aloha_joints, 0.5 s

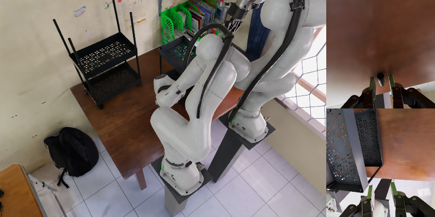R joints -42 -15 7 -137 19 109 -43, 372 -401 407, 1 34 -94, 2 -94 -34, 36. L joints 100 -51 -141 -140 -66 133 38, 252 92 22, -41 12 -90, -28 -96 0, 30. Camera -285 499 1219, 46 -32 -83, -57 -82 -1
[1.738, -0.887, -2.458, -2.447, -1.159, 2.329, 0.666, 0.34, -0.733, -0.263, 0.129, -2.386, 0.340, 1.906, -0.753, 0.42]

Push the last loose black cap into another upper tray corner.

[1.746, -0.901, -2.470, -2.437, -1.169, 2.335, 0.669, 0.00, -0.733, -0.263, 0.129, -2.386, 0.340, 1.906, -0.753, 0.41]
